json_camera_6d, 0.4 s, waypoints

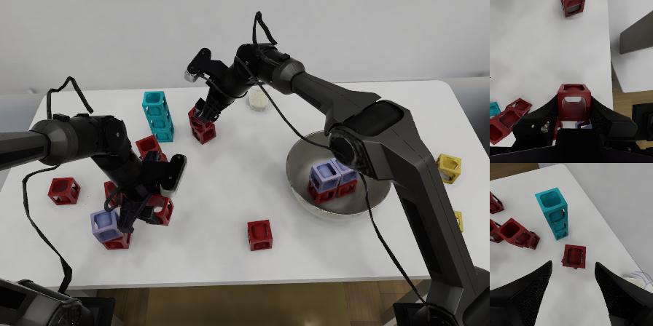R -86 -134 809, -52 23 83, 45 -75 48, 68. L -171 90 685, 20 60 77, -15 80 -58, 45. Camera 695, -2 -59 -81
{"right": {"position": [-0.086, -0.134, 0.809], "rotation": [-0.730, -0.621, -0.286, 0.449, -0.751, 0.485], "gripper": 0.068}, "left": {"position": [-0.171, 0.090, 0.685], "rotation": [0.968, 0.002, -0.252, -0.154, 0.798, -0.583], "gripper": 0.045}}

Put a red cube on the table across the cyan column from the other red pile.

{"right": {"position": [0.042, -0.108, 0.763], "rotation": [-0.935, -0.256, -0.244, 0.125, -0.885, 0.448], "gripper": 0.068}, "left": {"position": [-0.263, 0.015, 0.717], "rotation": [0.929, -0.367, 0.049, 0.328, 0.752, -0.571], "gripper": 0.020}}
